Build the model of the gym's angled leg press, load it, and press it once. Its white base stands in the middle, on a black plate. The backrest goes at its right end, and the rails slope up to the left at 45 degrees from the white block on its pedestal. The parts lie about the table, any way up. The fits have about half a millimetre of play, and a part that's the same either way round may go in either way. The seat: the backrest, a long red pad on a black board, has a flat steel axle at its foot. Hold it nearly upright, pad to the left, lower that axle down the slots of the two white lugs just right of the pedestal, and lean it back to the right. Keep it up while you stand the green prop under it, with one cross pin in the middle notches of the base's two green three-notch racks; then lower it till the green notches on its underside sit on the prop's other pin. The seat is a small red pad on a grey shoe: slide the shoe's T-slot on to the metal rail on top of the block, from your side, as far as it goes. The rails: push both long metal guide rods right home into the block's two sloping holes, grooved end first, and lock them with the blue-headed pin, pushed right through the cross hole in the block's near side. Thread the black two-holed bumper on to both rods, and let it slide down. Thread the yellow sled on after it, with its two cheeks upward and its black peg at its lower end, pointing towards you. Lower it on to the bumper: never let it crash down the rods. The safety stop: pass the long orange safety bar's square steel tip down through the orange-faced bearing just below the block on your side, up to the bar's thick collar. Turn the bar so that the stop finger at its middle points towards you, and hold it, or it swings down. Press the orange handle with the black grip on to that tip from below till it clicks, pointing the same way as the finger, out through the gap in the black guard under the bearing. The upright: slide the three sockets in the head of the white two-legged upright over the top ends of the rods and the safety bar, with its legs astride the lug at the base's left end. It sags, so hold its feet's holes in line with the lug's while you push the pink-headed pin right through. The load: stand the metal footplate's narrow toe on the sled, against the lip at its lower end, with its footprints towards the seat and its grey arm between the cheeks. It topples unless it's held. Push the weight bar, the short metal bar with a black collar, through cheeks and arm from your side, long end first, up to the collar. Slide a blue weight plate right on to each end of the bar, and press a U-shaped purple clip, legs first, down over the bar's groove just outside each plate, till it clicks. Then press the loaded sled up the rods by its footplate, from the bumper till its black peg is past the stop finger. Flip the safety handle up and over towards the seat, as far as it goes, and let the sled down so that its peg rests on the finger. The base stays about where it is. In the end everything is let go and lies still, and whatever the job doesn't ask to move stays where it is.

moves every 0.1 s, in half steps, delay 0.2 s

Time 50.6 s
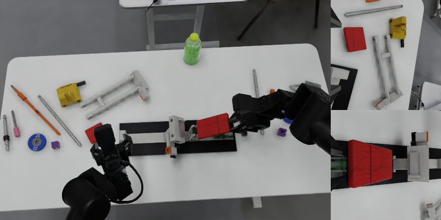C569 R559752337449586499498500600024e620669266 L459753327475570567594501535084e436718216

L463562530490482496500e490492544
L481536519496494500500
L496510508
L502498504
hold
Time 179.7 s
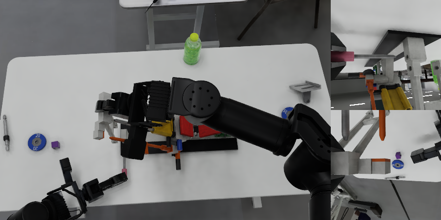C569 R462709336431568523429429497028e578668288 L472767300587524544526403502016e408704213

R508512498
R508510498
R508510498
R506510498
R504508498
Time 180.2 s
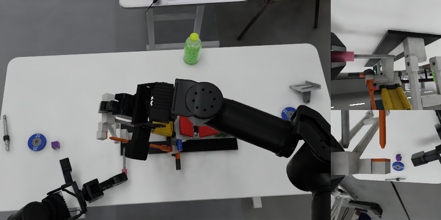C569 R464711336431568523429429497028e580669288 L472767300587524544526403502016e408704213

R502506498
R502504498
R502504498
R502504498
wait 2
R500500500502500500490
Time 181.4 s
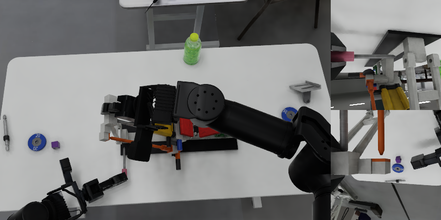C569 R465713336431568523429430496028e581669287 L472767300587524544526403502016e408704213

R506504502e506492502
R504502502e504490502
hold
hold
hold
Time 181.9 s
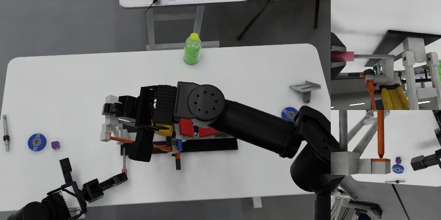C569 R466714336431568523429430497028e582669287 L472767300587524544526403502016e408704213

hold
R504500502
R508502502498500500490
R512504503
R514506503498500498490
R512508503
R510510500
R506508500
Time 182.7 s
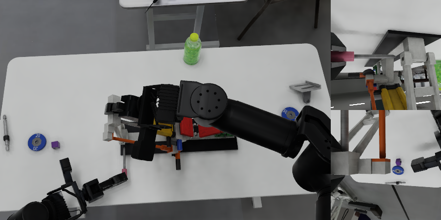C569 R467714336431569523429430497028e582668287 L472767300587524544526403502016e408704213

R504506500
R502504500
R502504500
R502504500
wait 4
R502500500 L500498508
R504502500 L499496516
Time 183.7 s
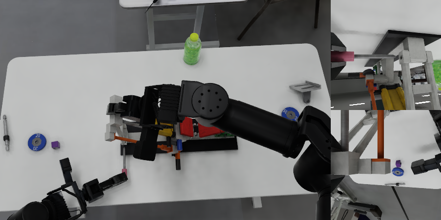C569 R468715336431569523429430497028e583668287 L472767300587524544526403502016e408704213

L499496522
L499498522
L499498514
L499498512
L499498514
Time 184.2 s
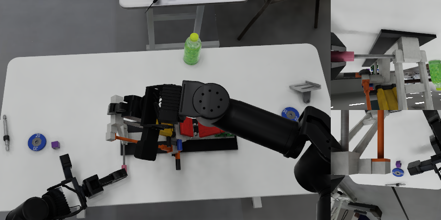C569 R469715336431569523429430497028e583668287 L472767303587524544526403502016e409705215

L499498514
L497498516
L499498516
L499498514
L500498508
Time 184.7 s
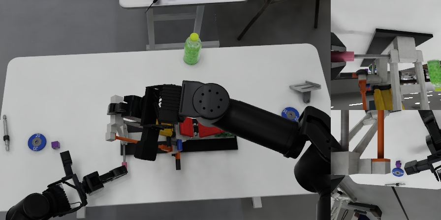C569 R469715336431569523429430497028e583668287 L472767306587524544526403502016e410705218

L498498504
hold
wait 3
L500498510
L499498516
L499498520
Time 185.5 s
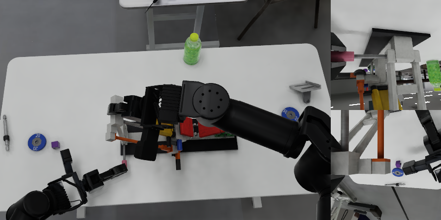C569 R469715336431569523429430497028e583668287 L472767307587524544526403502016e410705219

L499498518
L499498514
L499498514
L499498516
L499498514
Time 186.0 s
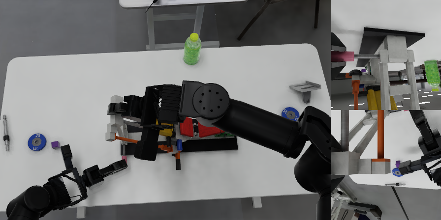C569 R469715336431569523429430497028e583668287 L472767311587524543526403502016e411705222

L500498508
L500498504
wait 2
R500500500500500500514 L499498512
R500500500500500500512 L499498520
R500500500500500500511 L499498522
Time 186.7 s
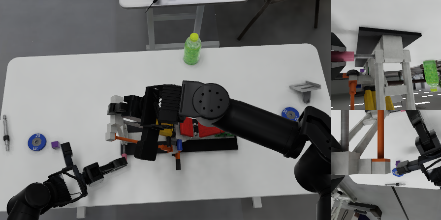C569 R469715336431569523429430497028e583668287 L472767313587524544526403502016e412705224

L499498520
L499498514
L500498508
L498498506
L500500504
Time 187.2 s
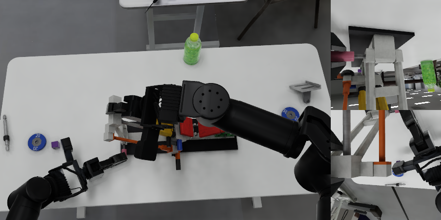C569 R469715336431569523429430497039e583668287 L471767316587524544526403502016e413705228

L500500504
L502500504
L502498504
L502498504
L500496502
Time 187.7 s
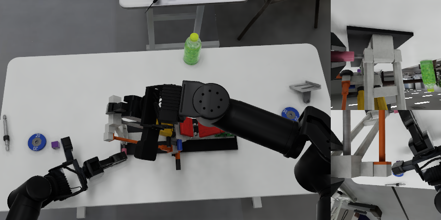C569 R469715336431569523429430497039e583668287 L471767317587524544526403502016e413705229

L500498504
L498498504
L500498506
L500498510
L500498508
L500498504
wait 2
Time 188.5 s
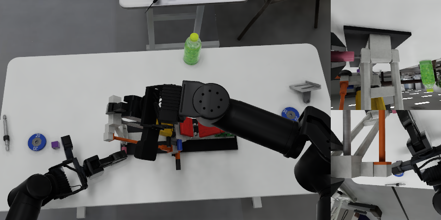C569 R469715336431569523429430497039e583668287 L471767318587524544526403502016e414705230

hold
L500498508
L499498514
L499498512
L499498512
L499498514
L499498514
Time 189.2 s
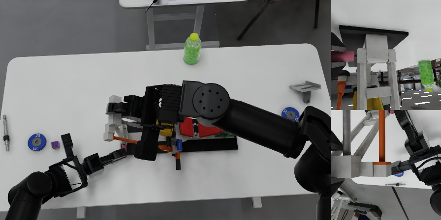C569 R469715336431569523429430497039e583668287 L471767320587524544526403502016e414705231

L500498508
L500498506
L500498504
L500498504
L500498504
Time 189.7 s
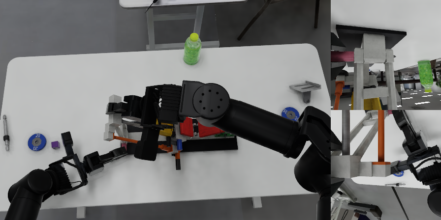C569 R469715336431569523429430497039e583668287 L471767321587524543526403502016e415705233

L500498504
L500498504
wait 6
L500500502500500500514
L500500502500500500512
L500500500500500500510
L502504492
L502506492
L500506492
L500506492
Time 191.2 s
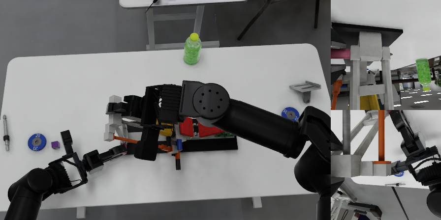C569 R469715336431569523429430497039e583668287 L471766322587523544525403501026e415705234

L500506492
L500504494
L500504496
hold
hold
hold
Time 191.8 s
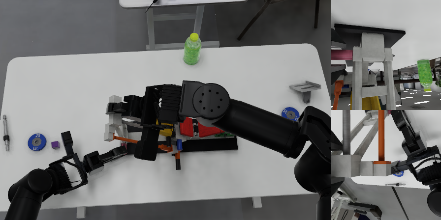C569 R469715336431569523429430497039e584668287 L471767322587524543525403502026e415705233

hold
R510490496 L486496493
R520478493 L473492487
R539460490 L453486478
R549450488 L441480473
R520440465508488502500 L441482471503494514500
R485434443514474503500 L449484474505490528500
R468426420520462503500 L447488475506486540500
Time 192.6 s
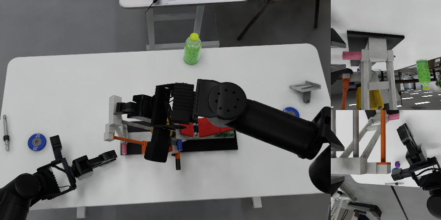C569 R476708333431569522429430496039e591666286 L462765317586526544527404502026e409702228

R472418417524458503500 L439492483506484546500
R481400433532460506500 L412492488507482552500
R490384457540466508500 L390494493509480557500
R508406536527496511500e512482499 L372496496507480554500e471460445
R521436603511524517500e512506495 L370498498506482550500e478466457
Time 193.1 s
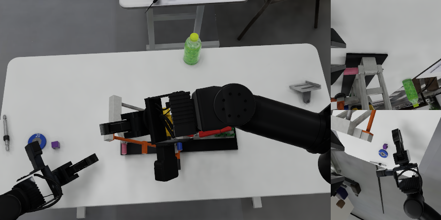C569 R470690316424564512437432463039e593658287 L447762314567549556558419503026e399695212

R539478638497540518500 L364498503508482548500
R548496636493544516500 L366498506508484546500
R560516633491544512500 L365502508506484544505
R566524627491544512500 L365502512506484542505
R578538622489544512496 L365506514506482542500
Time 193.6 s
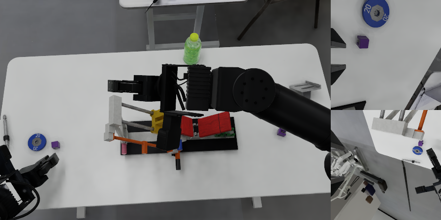C569 R477676340422552534438428469039e596658286 L411762315526568569589455511027e393686202

R585546612488544509500 L367508516506482542500
R593554605488544507500e511540482 L383512520504484538500
R596558595490542506500e507540482 L399516523504486536500
R602568585488542505500 L428522531505490526500
R606572577488540503500 L448530536503492518500
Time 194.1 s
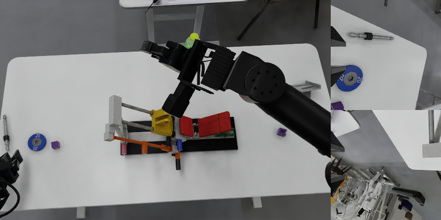C569 R497685369435550558439421499036e599665283 L379764319491568573597490522031e392686204

R613576565490540504500 L475518527502494508500e521530527
R615578560490540502500 L495502514
R618582546490538500495 L502496506
R618582540490538500495 L502496504
R623584528490538498495 L504498502
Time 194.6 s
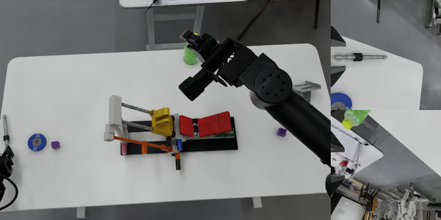C569 R523703387456554572446420527035e602672279 L369769324479565573596501527031e395691210

R623584520490538498500
R624584510490536496500
R624586502488536495500
R625584492488536493500e509534472
R627584486490534494500e507534472
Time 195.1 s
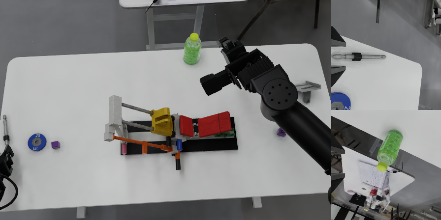C569 R553722393482560578457424549030e605678274 L370768324480565573596500527031e396691210

R625584474490534494500
R626582468490534492500
R624576460490534492500
R624574454490532490500
R619568448490530490500
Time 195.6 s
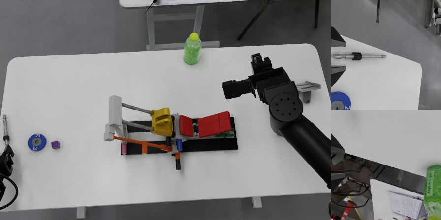C569 R583741388509566574470431566030e607684268 L370768324480565573596500527031e396691209

R611564443490530490500
R595552446492526490500
R582544450492520490500
R568534457494516492500
R562530461494516494500
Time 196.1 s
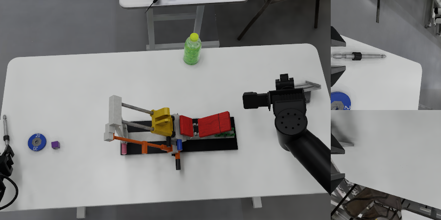C569 R610756376532569564482438576030e610688262 L370768324480565573596500526031e396691209

R535518476496508496500
R515508489
R504502498
hold
hold
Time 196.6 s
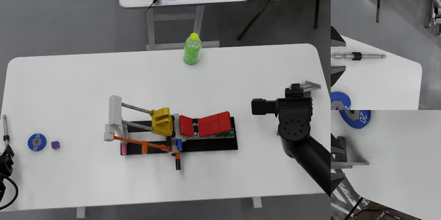C569 R619760370540570560486441579030e610689260 L370768324480565573596500526031e396692210

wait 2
R509516512 L495516518
R519532527 L490532536
R521532527 L490532538
R517524523 L492522534
R513518517 L493514526
R509516514 L495514520
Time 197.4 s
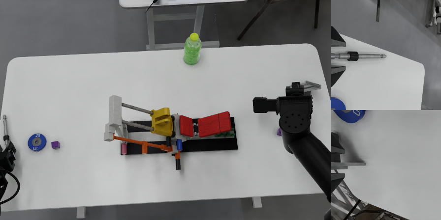C569 R622765374540570560485441579030e606690264 L369773329480565573596500526031e399695216

R506508508500502500470 L495508512502500500469
R500502502500502500470 L498504504500500500469
R500500500500500500481 L498502500500500502479
R500500500500500500495 L498502500500500502491
R500500500500500500495 L498502498500500502491
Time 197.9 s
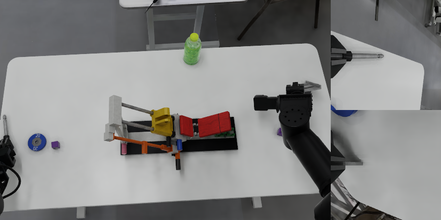C569 R624768377540569560486441579006e601690267 L368776333480564574596499526010e401697221

R500500500500500500495 L498502498498500500491
R500490498 L500492496
R498480496 L500482494
R500454492 L500452492
R499432488 L500430490
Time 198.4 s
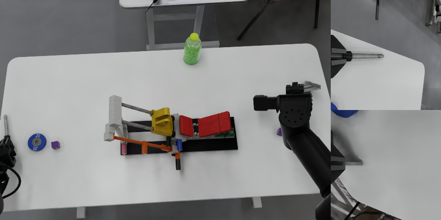C569 R623768377540570559486441579006e601690267 L368776333481565574597499526010e401696221

R500450494 L498448496
R500480502 L496482496
L496500496
L496496500
L496494502
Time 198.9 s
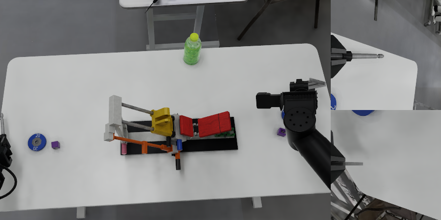C569 R623758375540570559486441579006e609687263 L370766331481565574597499525010e396692215

L494494502
L496496502
hold
hold
hold
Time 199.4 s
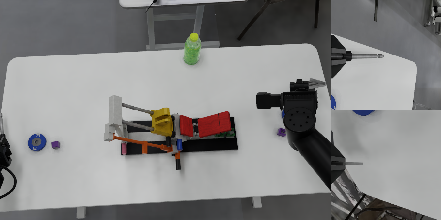C569 R623758375540570559486441579006e610687263 L369766331480565574597500526010e396691214

hold
R496474498501506514495 L522472493502502498491
R490448496503514526495 L545446484502504496491
R480432493506522538495 L572440465502508496491
R465438486506524546495 L587452448502508494491
R445440477507526552495 L603462433500508492491
R433438471507530556495 L610462427500506494491
R416442464507530558495 L614462425500508494491
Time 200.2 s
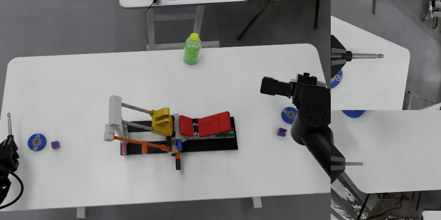C569 R617746372527578556517439577006e614686260 L384753325486563576597495523010e392686203

R408444462507530558495 L616466423500508492491
R396450457507528560495 L616468423500506492491e526500427
R392452455509528561495 L620468426500504492491e531504429
R388456453509530559495 L620468430502504492491
R382462450507530560495 L621468434502506492491
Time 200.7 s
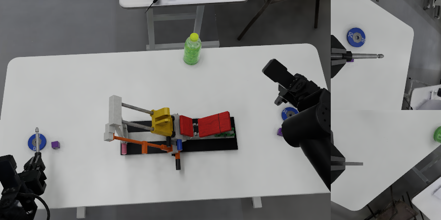C569 R595732363500582557565457562006e612692254 L412743308493563577598489518010e394682187

R378466450507528560495 L625470436500506492491
R382470450507528560495 L631472440500506492491
R384476450507530560495 L635472448502506492491
R380482450505530562495e311556439 L638474453502506490491
R378494450509520565495 L642474465502508490491
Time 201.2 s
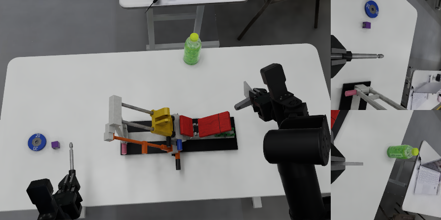C569 R568722352477571566592494538006e589709247 L442735293498562579598485514010e401684177

R435496469500520538495 L589486482500506492491
R440492465500528544495e523518431 L591484488502504492491
R410492456503534560495e529520393 L614486493502504494491
R393494445504544576495e519522355 L650482499503508488491
R395508439500550586495e512516336 L645484527505508488491
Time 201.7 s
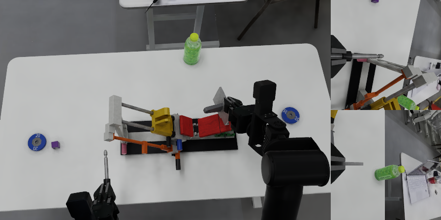C569 R548722346465558573593524526006e569716235 L468731286503561579598481510010e411695178

R407530435494552592495e502508334 L640492541503506488491
R429560443486540575495e496500366 L615496558504506490491
R444576455486524549495e494496412 L597500565504506492491
R465550474493508518495 L565504569
R484512491 L547502568
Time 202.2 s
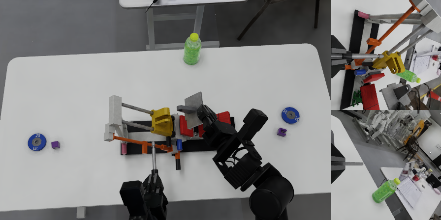C569 R530724339463536586575566505006e571719212 L499730294512559580596474505010e433713191

R494498498e524500503 L524500541e514512549
R494498498e526500505 L509496516e495502524
R496500498
hold
L502502498
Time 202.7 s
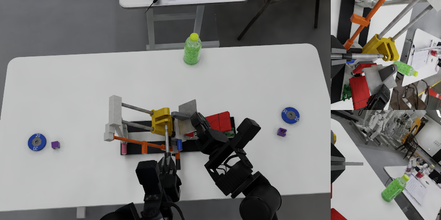C569 R527728337463536586572569502006e573718208 L506730304513558581596473504010e441718202

L502502498
hold
hold
hold
hold
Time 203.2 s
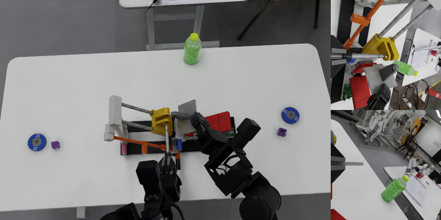C569 R527728337463535586572569502006e573718208 L507730304514558581596473503010e440718202

hold
R492504498498498500495
R486508495
R486508495e532498508
R492506498e544496510
R494506498
R494504500
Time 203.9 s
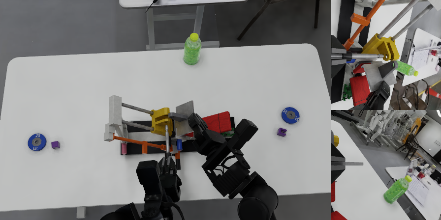C569 R525729337462536585571570502006e575718209 L507730304514558581596473503010e440718202

Re531496514
R498502502e543494518
R498502502
R496502502
Re523496513
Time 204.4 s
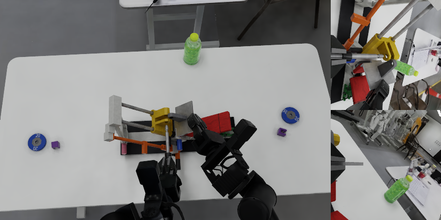C569 R524730337462536585572570502006e584717212 L507730304514558581596473503010e440718202

R500500500e531494514
R500500498
R494504498
R494506500
R496506500e518496511
